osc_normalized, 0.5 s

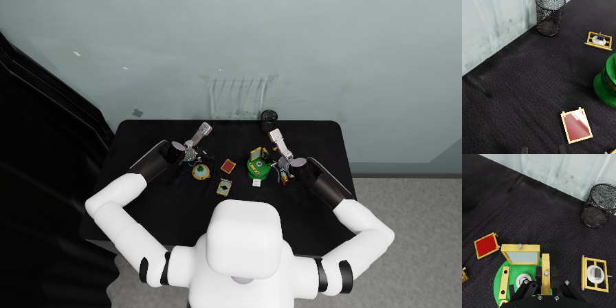R 538 -107 156, 65 42 -63, 55 -83 2, 10. L 554 167 96, 45 -46 -77, -71 -71 0, 43. Camera -100 23 1249, 50 3 -87, 5 -100 0

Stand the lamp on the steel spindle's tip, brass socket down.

[0.002, 0.002, -0.002, 0.008, 0.003, -0.002, 0.15, 0.000, 0.000, 0.000, 0.000, 0.000, 0.000, -0.28]
